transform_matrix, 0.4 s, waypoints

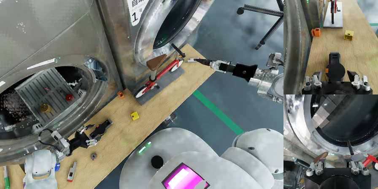R 302 -386 586, 89 30 -34, -5 -69 -72, 49. L 422 127 291, 3 -71 -71, -100 -3 -1, 68. Camera 203 13 1180, 23 -20 -95, -66 -75 0
right matrix: 0.452 -0.047 0.891 0.302 -0.662 -0.687 0.299 -0.386 0.598 -0.725 -0.341 0.586; gripper: 0.049
left matrix: 0.011 -1.000 0.026 0.422 -0.707 -0.026 -0.707 0.127 0.707 -0.010 -0.707 0.291; gripper: 0.068

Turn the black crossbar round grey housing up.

right matrix: 0.451 -0.046 0.891 0.302 -0.661 -0.688 0.299 -0.386 0.599 -0.724 -0.341 0.586; gripper: 0.048
left matrix: 0.014 -1.000 0.022 0.420 -0.706 -0.025 -0.708 0.118 0.708 -0.006 -0.706 0.270; gripper: 0.067
